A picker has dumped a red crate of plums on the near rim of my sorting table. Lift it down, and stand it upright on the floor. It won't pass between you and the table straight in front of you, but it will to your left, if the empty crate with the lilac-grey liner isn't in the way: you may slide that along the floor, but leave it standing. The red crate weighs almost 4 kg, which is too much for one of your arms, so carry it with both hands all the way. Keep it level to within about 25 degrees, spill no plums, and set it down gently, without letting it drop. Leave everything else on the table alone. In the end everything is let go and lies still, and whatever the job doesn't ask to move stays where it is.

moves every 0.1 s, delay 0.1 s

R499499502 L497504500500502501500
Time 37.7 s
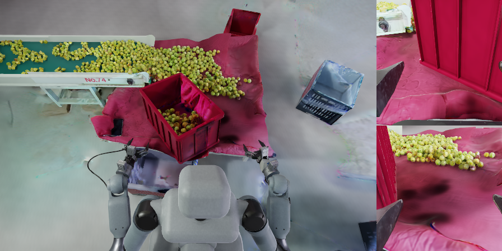C559 R594775388476527593597501525101e607783233 L429768387524523594597502475101e420786233

R498498504500499501500 L495507500500503502500
R496495509500496502500e525486506 L486517500500506505500e478478492
R495494513500495503500e535481510 L483522499501509507500e472474492
R495496516499494502500 L476530498499510508495
R493494518499494503500 L475531498499510508495
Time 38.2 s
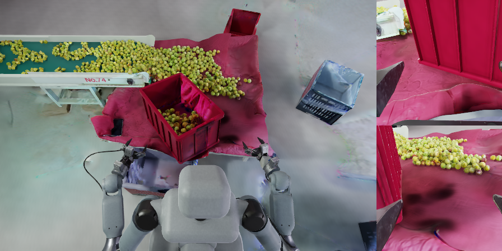C559 R592772393469526591595504531101e616779238 L424775386535524590591511461101e412779232

R493491521500494504500e533484523 L473530499499510509495
R492491521500493505500e537477522 L475530498499511509500
R494495520499493504500 L474529498499511509500
R494494520499494504500 L474531498499511510500
R493492521499494504500e528477526 L474530497498511511500
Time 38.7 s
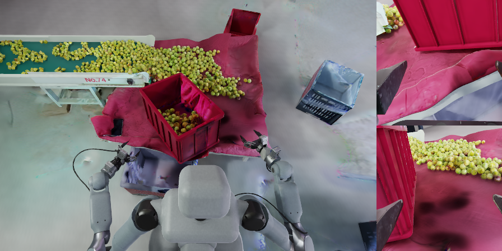C559 R587767403456523587590512542101e630772250 L413788385549531581578526443096e400771237

R492491521498494505500e531470525 L475528497498511511500
R493494521498495504500 L475527498498511511495
R492495521498495505500 L475528497498511511495
R492493520499494505500e519477527 L474526497498511512495
R492492521499494505500e519473527 L474526496497511512500
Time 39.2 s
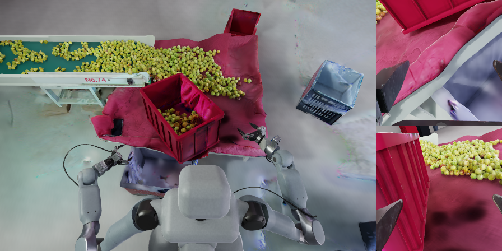C559 R581762413444520581583522552101e640763264 L402802382558545568557538427091e389764247

R492495521498495505500 L475525496497512512500
R492495520498495505500 L475525496496512513500
R491493520499495505500 L475523495496511514500
R491492521499496506500e504493529 L476521495496511514500
R490492521499495506500e501498529 L477520495495511514495
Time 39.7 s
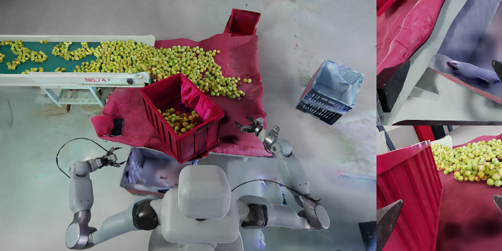C559 R575758422435516574575531558101e644757279 L391814379558563552529543415090e381753258

R491492520499494505500 L477519495494511514495
R491490520499495505500 L478517494494512514494e486469525
R491490519499495505500 L479517493494512514500e488469524
R491490516500495504500e496502526 L479515492495511514500
R493492515500496504500e498497523 L480513492495510513500
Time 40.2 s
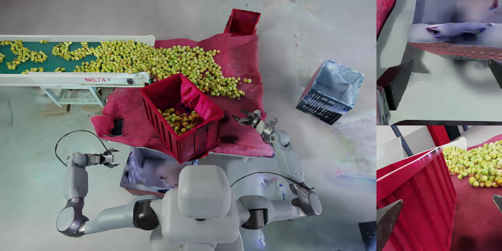C559 R569754431427512567566538565101e642759292 L381822376549581533500538407083e374741269

R495495511499497503500 L485508494496507509500
R497497508 L489504496498505506500
R499498504 L495503497499503503500
Re502495502 L498500500
Re502494501
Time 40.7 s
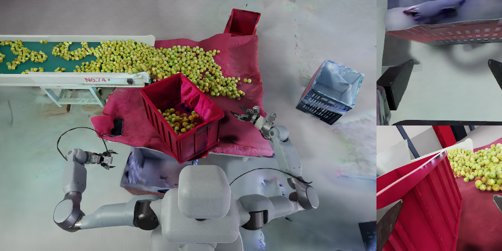C559 R568752434424510565563541567101e642759298 L376825374543587525489533406083e373735274

hold
hold
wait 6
R497499502500498501500 L500513500
R495497504500497501500 L500526500
R490493511500495502500 L500540496
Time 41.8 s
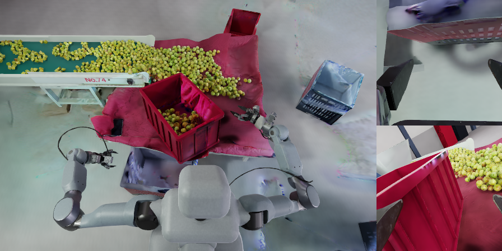C559 R567751435423510563561541568101e641758301 L376829374543586526488534407083e373737275

R486489515500493504500e492499529 L502545499
R482486519500492505500e490496536 L508542500
R481486522500491504500 L510536501
R477486521500490503500 L520524499
R477485521499490503500 L529515496
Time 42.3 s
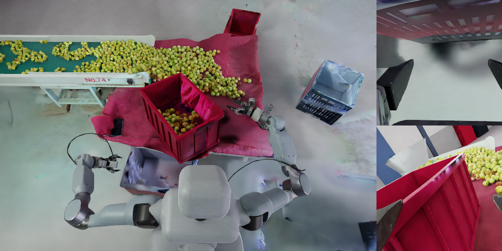C559 R557745443414505550547544577101e635757317 L380848374543586526489534406083e376749276

R476485518499490502495e483484541 L527507495
R474487517500490501495e483479539 L522503494
R474489514500490498495 L519500496
R473491512499489497500 L519501496
R475490509498490497500 L522501495
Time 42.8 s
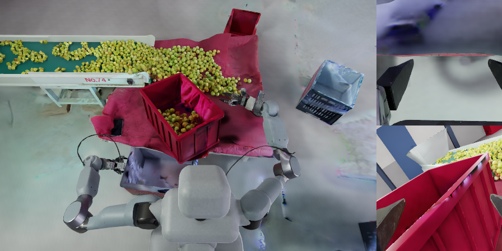C559 R543738449405505532531545584096e624749336 L391850373543586526489534407083e376748273

R477492508498491496500 L524501494
R478492505499491494500e482468527 L531500494
R478492504499492493500e482465525 L536500494
R480494503499493492500 L541500493501501498500e502503490
R479496501499493492500 L544500492502502497500e503506489
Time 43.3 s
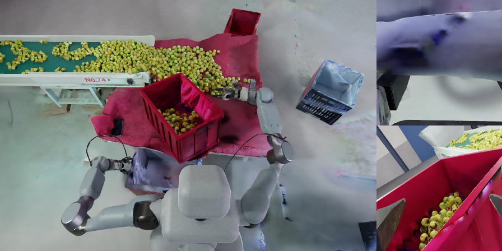C559 R532734450403516517522544587096e614736350 L403850372542587527489534407083e376747270

R481495500500494492494 L549501491502502495500
R484495499500495492494 L550500491502503495500
R485495498500496492495e490472508 L550500490502503494500
R485496497500496492500e492471506 L550500490502503494500
R487499497501497490500 L549501490502503494500
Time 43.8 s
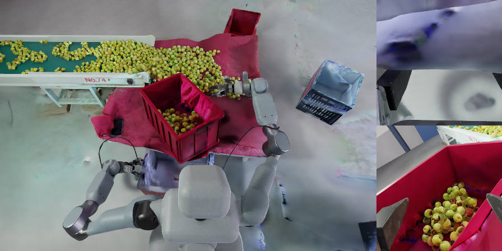C559 R524732449405529508520540589090e607724356 L425850370549582529489539409083e378751266

R488498496501497491500 L550500489503503493500
R489497495501497492500 L551500490503503493500
R490497495501498492500 L550500490502503493500
R492498495501498492495e496477500 L550499491502503494500
R492498494501498492495e496475499 L549498492503503495500
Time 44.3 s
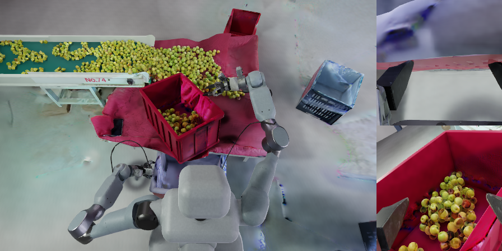C559 R520730447409542505522536591088e604715357 L447851366558576531490544411083e381759263

R495501494501498491500 L550497492503503495500
R496500493500498493500 L549497492502502495500
R496499493500498494500 L549497492501502496500
R497499493501498494500e498480497 L548497493
R498499494501499494500e499478496 L542496493
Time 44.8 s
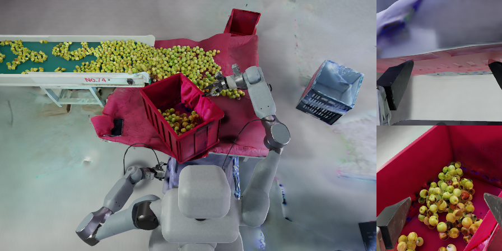C559 R519729444415552504524532592085e603707356 L468851364562572532489548413083e386767262

R501503495500499493500 L538495493
R499502495499499496495 L530496495
R498501497500500498495 L526496495
R499501498e499491498 L515497496
R499500498e498492498 L509497497
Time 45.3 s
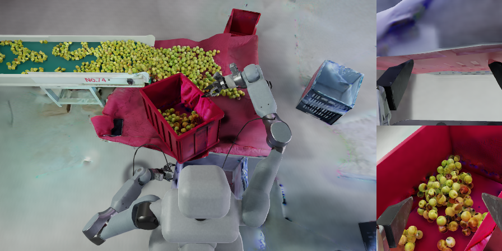C559 R519729443418557504525530592081e603701355 L480850363562572532489548413083e390773263

R501503500 L505498498
R499502499 L505498498
R498500499 L505498498
L505498498
L504499499
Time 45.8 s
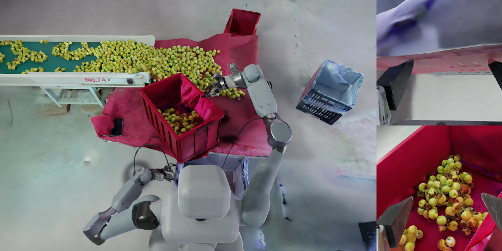C559 R519730443418558504525530592081e603700355 L480850362563571531489548413083e390773262

L503499499
hold
hold
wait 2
R500500499 L496497499
R501500499500500499500 L493494498501500501500
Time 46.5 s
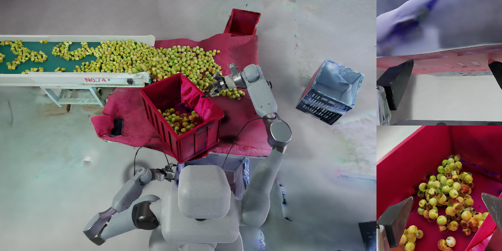C559 R519730443418558504525529592081e602699354 L481849362563571531490548413083e389772262

R502500498500500498500 L484488497501502504500
R503500497500500497500e498486496 L475484497501502505500
R503500496500500496500e498482495 L469475498502503507500
R505502497500500495500 L468471495502504508500
R503501496500501496500 L469465498503505508500
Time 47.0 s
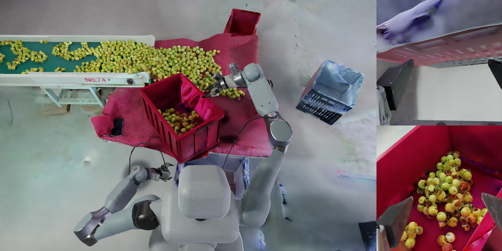C559 R520729442421561504527528592081e602694353 L471838359560575530481549415083e382760262

R503501496500501496500 L470464499502505509500
R505501495500501496500e502484492 L472462504502505510500
R505501496500502497500e501482491 L473461507503505509500
R507503497501502496500 L473459512504505509495
R507504497501502496500 L474458516503505510495
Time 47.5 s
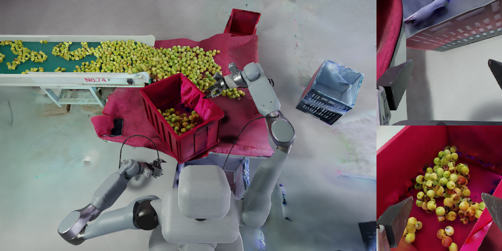C559 R522730440425566507531526592081e603688350 L458819360551582526466547419082e376743264

R506503498501503497495 L475457522504505510494
R506502497501502497495e502486491 L474456526505504509500
R506502497501502498495e501483490 L474456529505504509495
R508504500501503496500 L474456533505504510500
R507505499501503497500 L474456536505503510495
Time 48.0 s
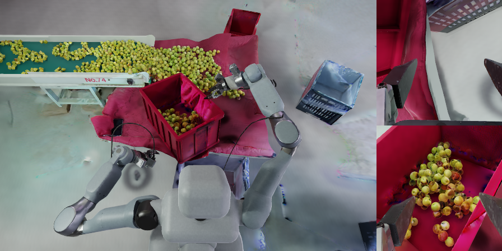C559 R525730440429569512536522591075e605683346 L447798370540588526451545425074e374734271

R507504499501504498500 L475457537505502510500
R507503499501504498500e504487489 L476457538505502510495
R506503499501504498500e501484488 L477456538505503510500
R508505500502505497500 L477456540504503510500
R507506499501505497500 L477456541504502510500
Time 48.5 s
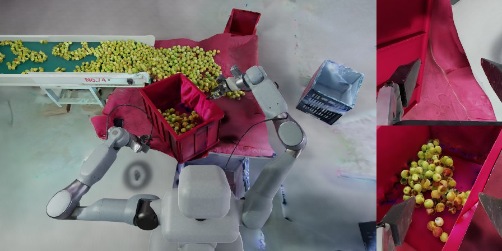C559 R529732441432571520544518588075e607678341 L437777386527592529439540431068e373713286

R507505498500505498500e502487488 L478457542504501511500
R506504499501506498500e499483487 L480458541504501511500
R509506500501507496500 L481459542504502510500
R506506498501506497500 L482461542503502510500
R506505497501507498495 L484462542503501510500
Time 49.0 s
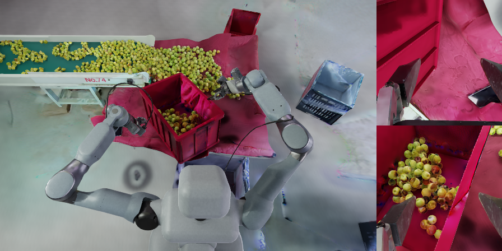C559 R532733442438573529555514582075e609672336 L429758405512594533429531437068e381691300

R505506496500508498495e497482485 L487464542503501510500
R504505496500508497500e492478485 L489468543502501511500e534461530
R507507497500509495500 L491470544501501511500e538463532
R505507495499509497500 L493475544501501512500
R503507493499508497500e491483488 L495480544501501511500
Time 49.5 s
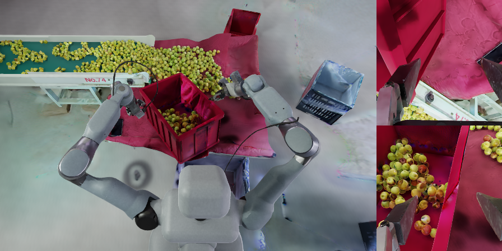C559 R535735442447575539568511572070e608666329 L425743425496594534422518440068e397674316

R503507493499508497500e485479488 L501486544501502512500
R504507494499508495500 L502490545501501512500
R504507493497508496500 L506497542499501512500
R501506492497508496500 L506501541499501511500e549498538
R501505493498507496500e475479491 L506504536500500510500e544501532
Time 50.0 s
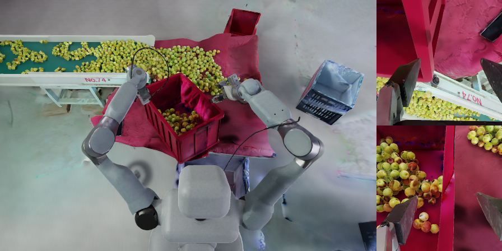C559 R537737440458579545579508560070e603659325 L427740445478592533417501444068e416670333

R500505493497505497500e469477491 L503505530500500509500
R504505496498504497495 L502504522499500506500
R504504498499503498495 L502502515500500504500
R501503497e487492497 L501499509
R500502498e488493497 L500499504
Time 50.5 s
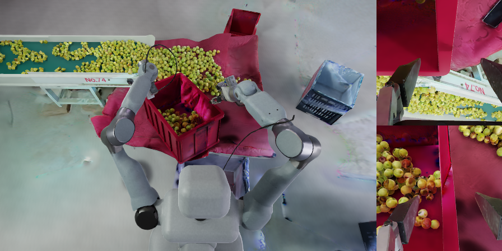C559 R536739438463581545583508555066e595653322 L428743454470590532417492444068e428672343

R502501499 L500498502
L500498502
L501498502
L501498502
L501498502
L501499502
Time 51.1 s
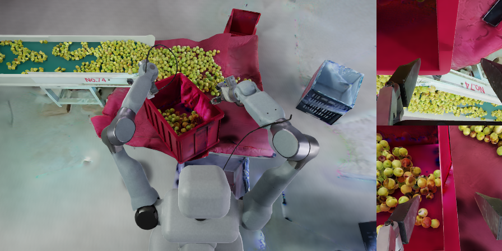C559 R537739437463581545583507555066e593651322 L428742455470590532417492444068e428672344

hold
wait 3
R501506498 L499506501
R502511496499500500500 L498511503500499501500
R505519494498501499494e491497501 L496519503499499501492
R506523493498501499494e490497502 L495524505499500502492
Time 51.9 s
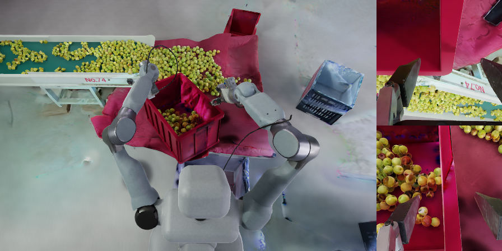C559 R537742436463582545583508555064e593651322 L428746456469589533418492444066e429674345

R505525490498500499484 L493525505500500501482
R504524491499500500487 L494525504500500500486
R504521492499500500479 L494522502499499500479
R504518492499500500486 L494519501499499500486
R502511496500500500481e494498500 L496511502500500500481
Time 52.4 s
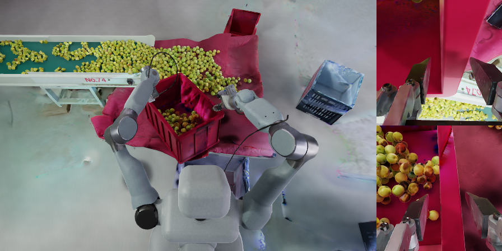C559 R539753432464583543583508555038e592651322 L426757458468589532418491444038e428678348

R501508497500500500488e492497501 L497506501500500500488
R501503501500499500492 L497504496499499500492
R502501504500498500500 L496503493500497500500
R503501511500495500500 L495502487500495500500
R503501515500493500500 L495500481500493500500
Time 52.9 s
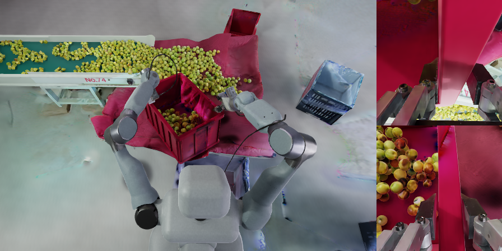C559 R540755433462583541581508558026e591652325 L425759457467589532420492441026e427678347

R504500521501492500500 L492501474500491500500
R505499524502491499500 L489502469499489500500
R505499526502491499500 L489503467499489501500
R508502528502491498500 L492499470500489501500
R510503530502491498500 L494500468500489500500
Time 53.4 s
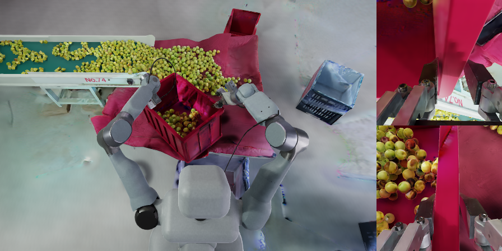C559 R538755441454582533568509573027e589659334 L425759445463589527432494427027e424673342

R509501531502491498500 L493503466499488501500e501482486
R508500532503492498500 L495505465498489501500e506482487
R508498530504493498500 L496505468498490501500
R509498524503496498500 L496506474498493501500
R509497521503497498500 L497506477497494500500
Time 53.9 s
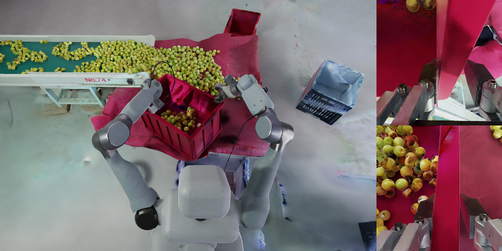C559 R536756450449582525554508584028e585669346 L425758434459588523445496416028e424666336

R508497519503497498500e501516512 L497507478497494500500e507490494
R507497517503497499500e503515510 L497507478497495500500e510488494
R505496513502498500500 L496507478496496501500
R504497511501498500500 L496508479496495501500
R500500506 L496508482496497501500
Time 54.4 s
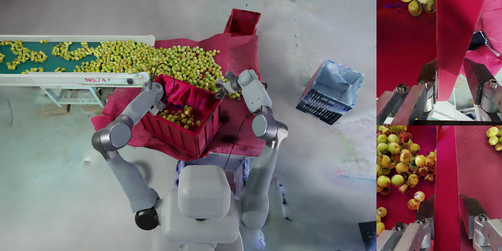C559 R538755456449582525549505587026e584676351 L425758430458588522451498413029e427662334

R499502506501499499500 L497508482496497500500
R499502505500498499500 L498508480496496500500e509492496
R499503505500497499500e500514508 L499508479495496500507e511491496
R500503504500498500524e503510505 L498508481495497501521
R500502502500500501524 L498509483495498500521
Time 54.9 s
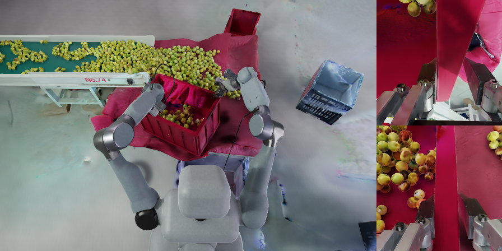C559 R537755459448582523546504589032e583679353 L425758427457588520455498411036e429660333

R501502501500500500517 L499508485495499500514
L500507488496500500500
L499507490497500499500
L499507490497500499500
L499506490497499500500
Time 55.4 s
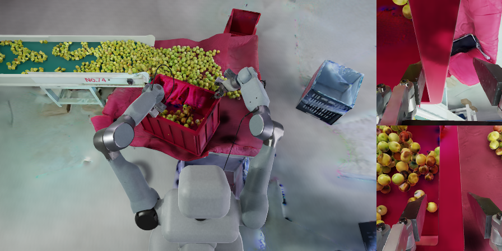C559 R537755459448582523546504589049e583680353 L425759426457588519455497411052e429660332

L499506490497499500500
L499506490497499500500
L499506490497499500500
L499506491497499500500
L499506491497500500500
L499506490497500500500
L499506490497500500500
L499506491497499500500
L499506491497499500500
L499506490497499500500
L500506493496499499500
L501507497496500499500
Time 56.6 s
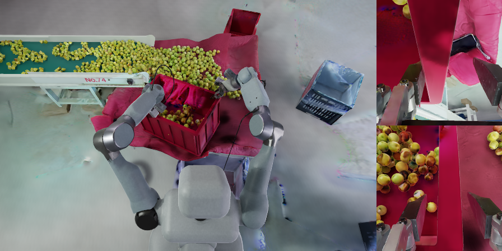C559 R537755459448582523546504589049e583680354 L425759426457588519455497411052e429660333

R498501501 L499508502
R497501502 L496507507499502500500
R495501503501501501500 L490505511500503500500
R494500503 L487504510500503500500e500503503
R494500501 L486504507e500503503
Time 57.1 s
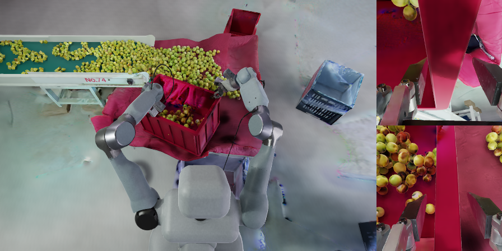C559 R536756460448582524547503588049e583681354 L423762429458589518452495413051e429662335

R495499502e504504501 L489503505500501500500
R494498502e505504501 L492503505500502500500
R495496503 L491503503
R497496503 L492503503499501500500
R498498502 L493502502
